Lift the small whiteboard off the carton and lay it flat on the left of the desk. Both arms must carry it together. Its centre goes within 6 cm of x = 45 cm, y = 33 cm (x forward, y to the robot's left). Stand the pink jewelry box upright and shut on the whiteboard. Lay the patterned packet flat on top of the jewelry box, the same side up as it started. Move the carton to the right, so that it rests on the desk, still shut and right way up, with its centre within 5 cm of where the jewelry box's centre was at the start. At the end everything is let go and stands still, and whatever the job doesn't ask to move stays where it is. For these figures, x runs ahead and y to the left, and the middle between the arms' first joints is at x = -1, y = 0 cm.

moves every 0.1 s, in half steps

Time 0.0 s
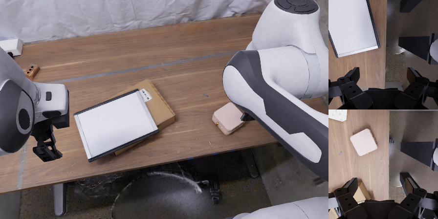C560 R553647337499600500518500402085e577562220 L431646310502600499521498402085e455562196

R479516502500506500500 L494516517500506498500
R456532505500510500500 L488532536501512496500
R441544508500512502500 L485544550501514494500
R443542508500514502500 L487540550501514494500
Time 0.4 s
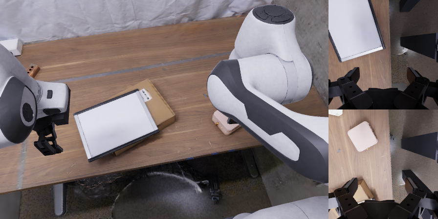C560 R545654337499600500511500401085e575560224 L429653317505600499513499401085e452558204

R449536508500514502495 L488534545501514496495
R445536507500512500495 L489536543501512496495
R445538507500512502495 L488540547501512494495
R447540507500514502500 L488538547501514494500
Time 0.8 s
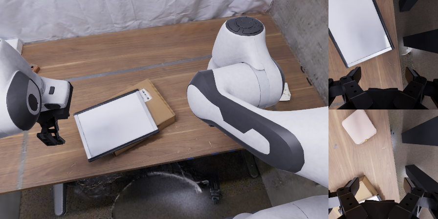C560 R534661339498600500501500400079e573557231 L427661326507600499503499400079e448555217

R447538507500514502500 L486536546499514494500
R445540507500512500500 L488536547499514496500
R445538507500512500500 L488538548499514494500
R445538509500512502500 L486540546501514494500
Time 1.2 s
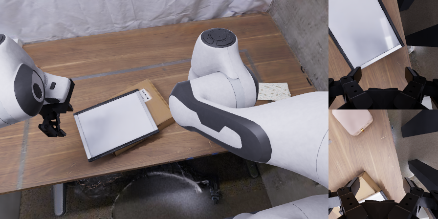C560 R523669340498600500492500400078e569555240 L424669335511599498493499400079e444554232

R445538509500514502500 L486538546501514494500
R445538509500514502500 L487538544501512496500
R445538507500512500489 L490536547499512496489
R445536507500512502489 L488538547499514496489
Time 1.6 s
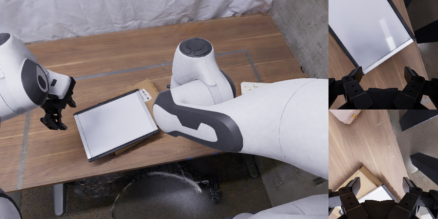C560 R512677341496600500482500402072e564554251 L421677343513599497483499401072e442556246

R447538507500512502492 L486538546499514494492
R447538509500514502500 L486538546499514494500
R451536508500512500500 L487536542499512496500
R460528508502510500500 L490530537499510496500
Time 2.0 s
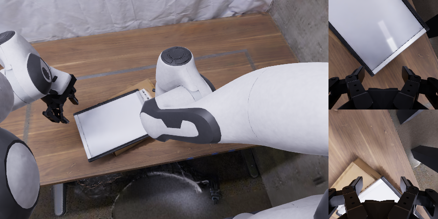C560 R502684342495600500473499404068e560554261 L419685352516599494474499404068e440559259

R470522508502508500500 L492522529501508496500
R483514504 L495510515
R485512505500502500500 L497508514500504498500
R485510505500504500500 L499510514498506498500
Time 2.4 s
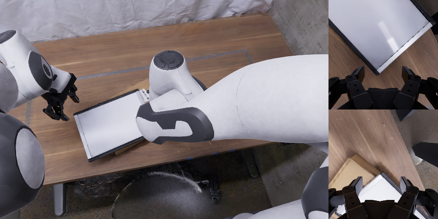C560 R498687342495600501470499405068e558555266 L418687355518598494470500405068e440561264

R483514504 L497514516
R485512503500504500500 L495514513
R489510504 L498508510500504498500
R489508504500504500500 L498508512
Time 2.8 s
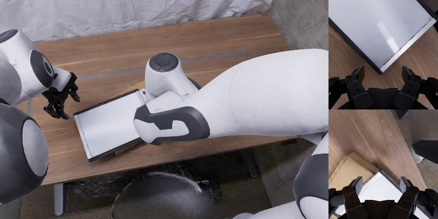C560 R495689342495600501468499405068e557556269 L417689358518598493468499405068e439563268

R487510503 L498510512500504498500
R487508503 L498510510
R493506503 L499504506
hold
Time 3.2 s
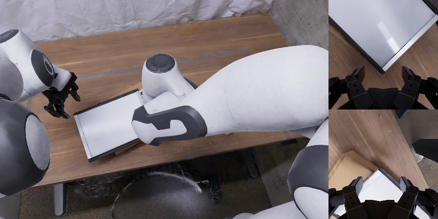C560 R493691343495600501467499406068e556556271 L416691359518598493466499406068e439564270

hold
hold
hold
R499524504 L492526507504500511500
R499548506 L483550511508500522500
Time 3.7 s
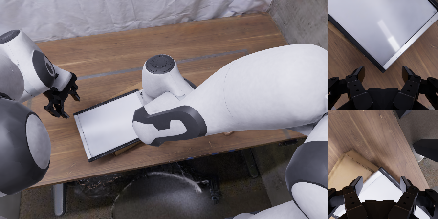C560 R493693343495600501467499406068e556557273 L415693360514599495466500406068e439565271

R499566504 L484568509507500524500
R501564504 L489564504504500517500
R501532504 L489532504504500509500
R500516502 L496516501
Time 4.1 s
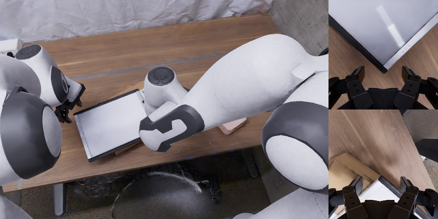C560 R493704344495600501467499406068e553560284 L413704361504600498466499406068e440568276

R498508502 L502510498
R498512498500500498485 L502510498500498500486
R498510500500500500485 L502510500500500500486
R493502503500500500477 L504504501500500500477
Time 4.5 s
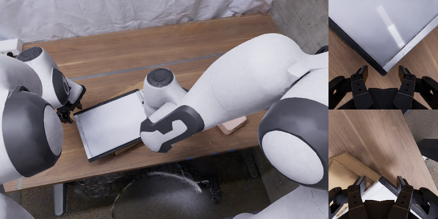C560 R493705344495600501467500406054e553561285 L413706361504600498466499406055e440568276

R490500500500500500486 L508500500500500500486
R484500499500500500489 L513502497500500500489
R480500500 L521502496500500500495
R474498498 L530502492
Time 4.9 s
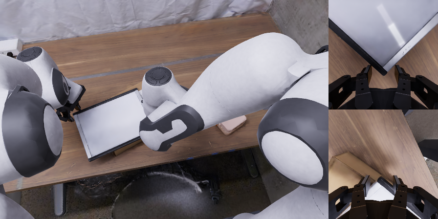C560 R493705345497600501466500406042e553561284 L413705361503600499466500406042e440568276

R472494498 L532498493
R472470498 L532476493
R469448500 L534454493
R469452502 L532460493
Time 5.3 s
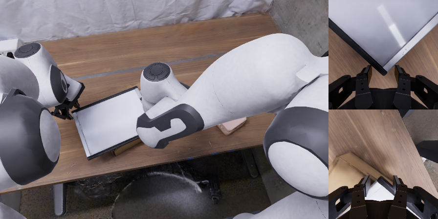C560 R493700344498600501466500406042e554560282 L413700361502600499466500406042e440566274

R469476502 L533488491
R469500502501500506500 L533512491
R469496504503500507500 L531508496
R468488505503500507500 L531498496
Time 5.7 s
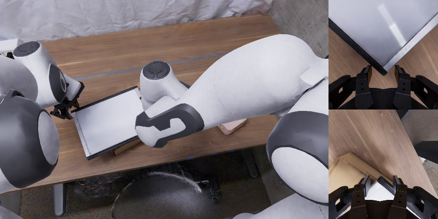C560 R493700344498600500466499406042e554559280 L413700361502600499466500406042e440566273

R468488505503498507500 L532498495
R469490504503498507500 L532500495
R469490504503500507500 L532500495
R469490504503500507500 L532500495
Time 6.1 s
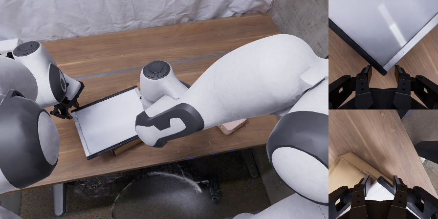C560 R493700344498600500466499406042e554559280 L413699361502600499466500406042e440566272

R469490504503500507500 L532500495
R442488492503502507500 L506498489
R416486480503504507500 L483498482497504495500
R398486472503504505500 L466496478497506495500
R405486476503504505500 L470498479497506495500
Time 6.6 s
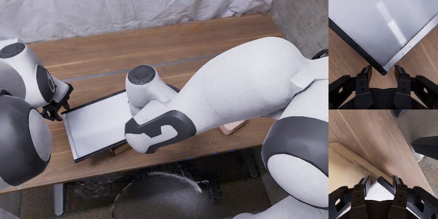C560 R483699339498600500463499407042e551560281 L403699358502600499464500407042e437566272

R412488481503504505500 L479498483499504496500
R408488478503504507500 L475500482497504495500
R405486478503506507500 L471500482497506495500
R407486478503506507500 L473500482497506495500
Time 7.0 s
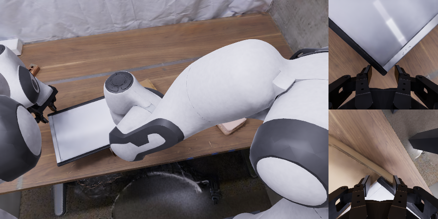C560 R470698333498600500460500408042e547562282 L391698356502600499460500408042e434566272

R408486480503504507500 L476500480497506495500
R408486480503504507500 L476500480497504495500
R408486480503504507500 L474500480497506495500
R408484480503506507500 L476502480495506493500
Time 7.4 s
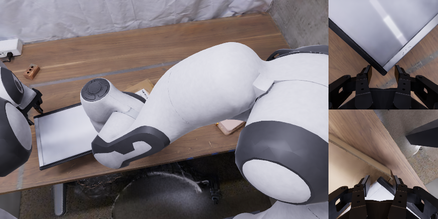C560 R459697329498600501457500410042e543564284 L380697353501600499457500410042e431567272

R408486480501504506500 L474502480495506493500
R408484482503504507500 L474502480495506493500
R407486484503504507500 L476502480497506495500
R408486480503506507500 L476502480497506495500
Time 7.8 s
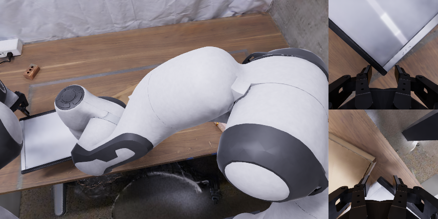C560 R444697322499600501453500412042e536567286 L367696350501600499453500412042e426569273

R408490482503504507500 L476508479497504493500
R409494485503504507500 L476510480495504493500
R430522493503502507500 L495538485495504493500
R450546504502502509500 L514562491495502493500
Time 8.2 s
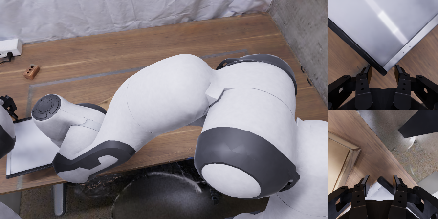C560 R434700317499600501451500413042e529572287 L358700347501600499451499413042e422572275

R469562512502500509500 L532578495497500493500
R469552512502500509500e461530502 L530570494497500495500
R467522509504500509500e470516487 L530540492497500493500
R466514507502500509500 L528532492497500493500
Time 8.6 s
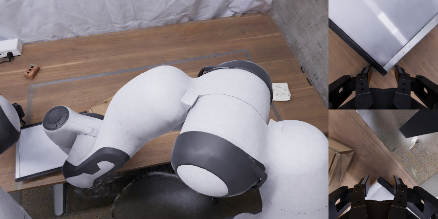C560 R434712317499600501450501413042e523577289 L358711347501600499451499413042e419577280

R467516509502500509500 L528534492497500493500
R469524512502500509500 L532540495497500495500
R469518512502500509500 L530536494497500495500
R467504509502500509500e481510486 L528522492497500493500
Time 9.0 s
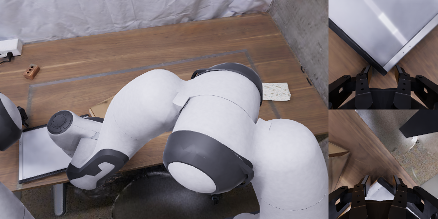C560 R434718318499600500450500413042e520580290 L358717347501600499451499413042e418580283

R467498509502500509500e481506482 L528518492497500493500
R466500507502500509500 L528520492495500493500
R469500510502498509500 L530520492495500493500
R468500514504498509500 L531516496497500495500
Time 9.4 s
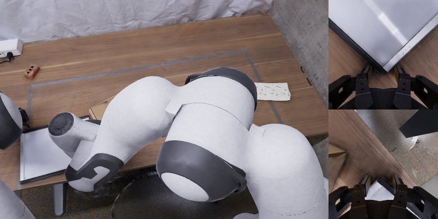C560 R434720317499600500450500413042e518581288 L358720348501600499451499413042e417581284

R469498510504498509500 L530514494
R468496507502500509500 L531514490497500495500
R468496507502500509500e486506487 L531514490495500493500
R468496507502500509500e486506487 L531512490497500493500
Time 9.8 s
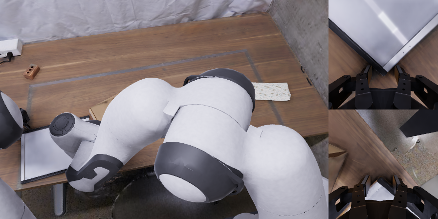C560 R434721318499600501450500413042e517582287 L358721348501600499451499413042e417582284

R468494507502500509500 L531510490497500493500
R468496507502500509500 L531510490497500493500
R468496507502500509500 L531510490495500495500
R468496507502500509500 L531510490495500495500
R468496507502500509500 L531510490495500495500
R468496507502500509500 L531510490497500495500
R468496507502500509500 L531510490497500495500
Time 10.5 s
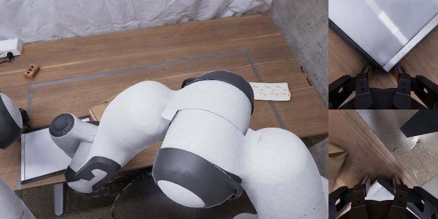C560 R434721318499600501450501413042e517581286 L358721348501600499451500413042e416582284

R479498504502500509500 L522506494497500495500
R488500499502500509500 L511502498495500493500
R492500498502500509512 L506502501495500493512
R497502495501500506512 L503500503497500495512
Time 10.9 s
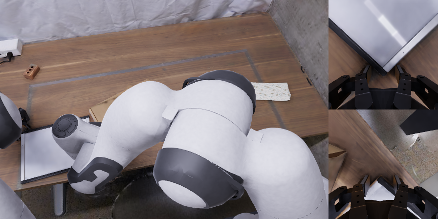C560 R434721318496600502450500413048e517581286 L358721348504600497451499413049e416583284

R501496494500500502524 L499496504500500500523
R507490495500500500515 L493490503502500502515
R504448499500500500520e520468476 L498452502500500500520
R505416497500500500511e536452467 L502418498500500500513
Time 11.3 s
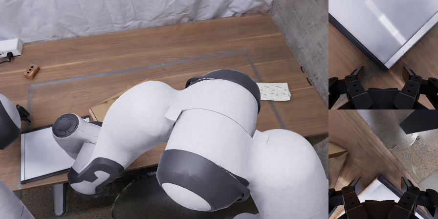C560 R434719318495600502450500413070e518579285 L357719349504600498451500413070e416582283

R513400499 L515400497498500500505
R523412499 L525412497
R537444508498498500500 L545446499498498500500
R541458509500496502500 L553460501498496500500
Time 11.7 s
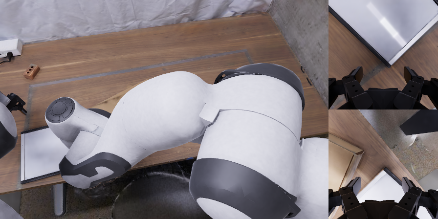C560 R439700319495600503451500413074e529569279 L364700349505600497451500413075e423572275

R549476508 L562478499
R552488507501496504500 L563488501498496500500
R553498509501496504500 L567498504498496498500
R553498511501496504500 L567500504498496498500
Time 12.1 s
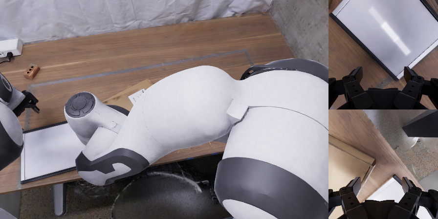C560 R449698322493600504454500411074e536564277 L377698350507600496453499412075e428568272

R553498511 L567498504
R553496511499496504500 L569498504498496498500
R553498511499496504500 L567498504
R553498511501496504500 L567498504498496498500
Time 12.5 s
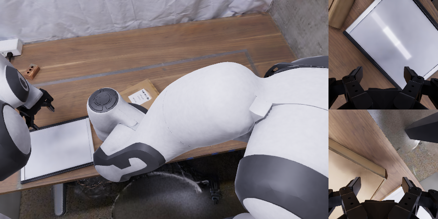C560 R460698325491600504456500410074e542561276 L391697351509599495455499411075e432566270

R551496511 L569498502
R551496511501496504500 L569498502500496498500
R555496512501496504500 L567500504500494498500
R555498512 L567500504
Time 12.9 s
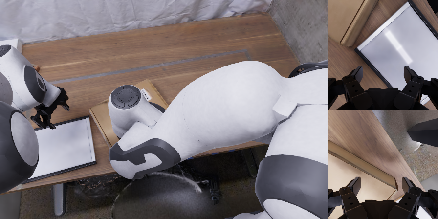C560 R471698328489599505458500409074e547559274 L406697352511599494458500409075e436564269

R553498511501496504500 L567498504498496498500
R550498513501496504500 L569498504
R554498514501496504500 L565498504498496498500
R553498511 L567500504
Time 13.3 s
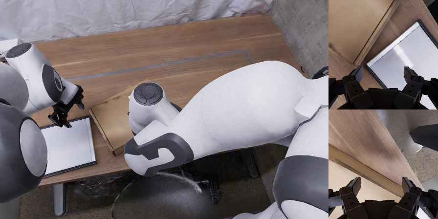C560 R481698331487599505460500408074e552557272 L420697353513599493460499408075e439563268

R551496511501496504500 L567500504500496498500
R553498511 L569498504500496498500
R553498511501496504500 L567498504498496498500
R552498513 L567498504498496498500
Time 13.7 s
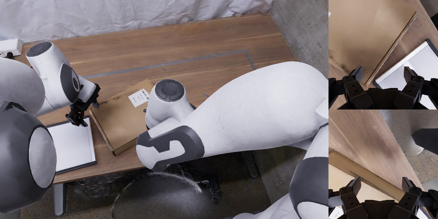C560 R492698334485599506463500407074e556556270 L434697355515599493462499408075e442563267

R552498513501496504500 L567500504498496498500
R552498513 L567500504498496498500
R551498511501496504500 L567498504500496498500
R551498511 L566498506500496498500
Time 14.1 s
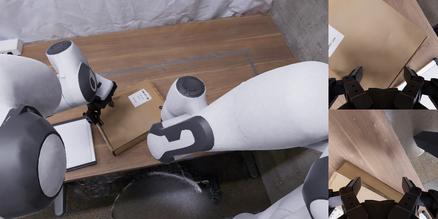C560 R503698337483598506465500406074e559555268 L448697356517598493464499407075e445563268

R553498511501496504500 L567500504500496498500
R552498513 L567500504498496498500
R552498513501496504500 L568502506499496496500
R552498513 L566502508498496498500
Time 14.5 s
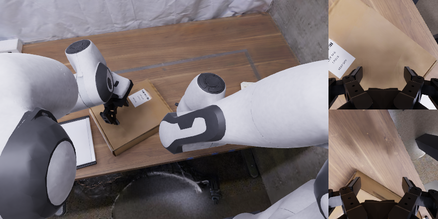C560 R514698340481598507467500406074e563555267 L463697357519598492466499406075e448563268

R551498511501496504500 L566502508500496498500
R551498511501496504500 L568502506500496498500
R551500511499496506500 L566504506500496498500
R551502511 L564504507498496498500
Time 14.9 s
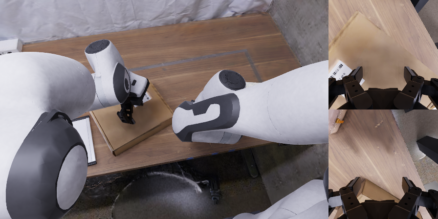C560 R525698343478597506469500405074e566554266 L477697358521597492469499405075e451564270

R548500512501496504500 L566502508498496498500
R548498512501496504500 L568502506498496498500
R551500511 L568502506500496498500
R553500511501496504500 L568504508500496498500
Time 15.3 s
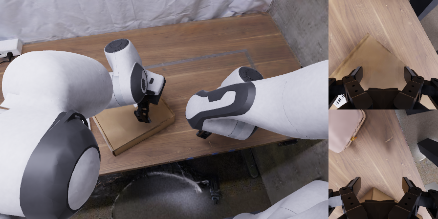C560 R535698346477597507472500404074e569554267 L491698359523597492471499404075e455566272

R548500512501496504500 L566504508498496498500
R548500512501496506500 L566504508498496498500
R548500512499496504500 L568504508499496496500
R550502515501496504500 L568504506501496496500
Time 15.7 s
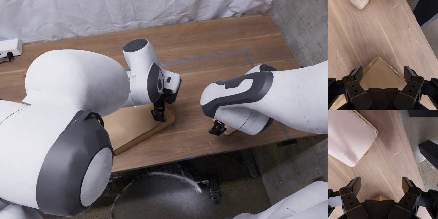C560 R546699349474596507474500403074e571555267 L505698360526596492473499404075e458568275

R548504512 L566506506500496498500
R550504515499496504500 L566504506500496498500
R548504514499496504500 L568504508498496498500
R550504517501496506500 L567504510
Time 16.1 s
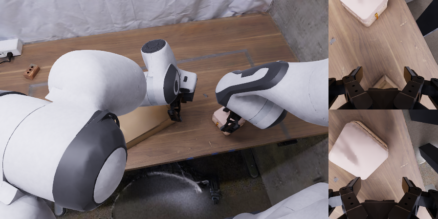C560 R557699352472596506476500403074e573555270 L519699361528596492476499403075e462571278

R548504512501496504500 L566506508498496498500
R548504512501496504500 L568506506
R550504515 L566506508500496498500
R548506514499496504500 L566506508500496498500
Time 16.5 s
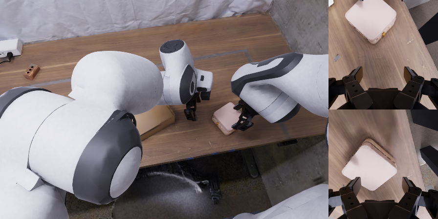C560 R568700355470595507479500402074e573556273 L533700362530595492478499402075e467575281

R542506515499496504500 L560506507500496498500
R536502514501496506500 L550504507
R529502510 L540504506500498498500
R514502503 L522502505
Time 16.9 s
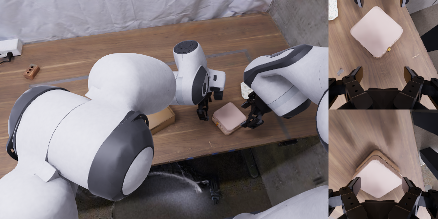C560 R575701357468595506481500402074e572557277 L543701363532595493480499402075e471578284

R509502504 L518504504
R509502504 L520502502
R515500505 L524502503500498500500
R511500504 L518502502
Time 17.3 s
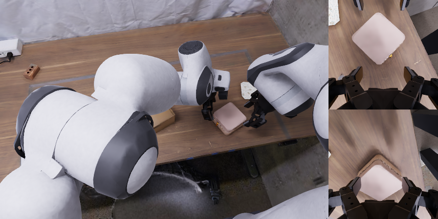C560 R578701358468595506481500402074e572557279 L547701364533594493480499402075e472579285

R507500504500498502500 L511502504
R507502504 L514504503
R509502504 L516504501
R509500504502498502500 L514502501500498500500
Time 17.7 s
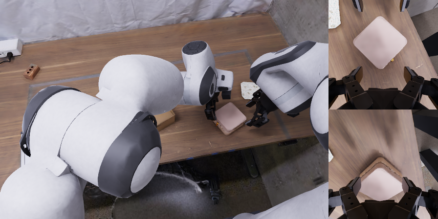C560 R580702359468595505482499402074e572557280 L550701364533594493481499402075e473581285

L506500501
hold
hold
R496500499
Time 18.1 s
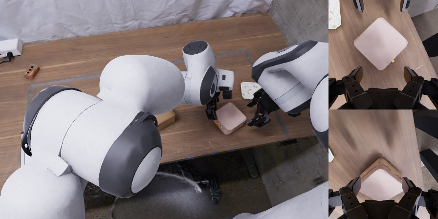C560 R580702359467594506482500402074e572557280 L550701364533594493481499402075e474581285

hold
hold
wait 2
R501520504 L503520507
R504538511 L506540511
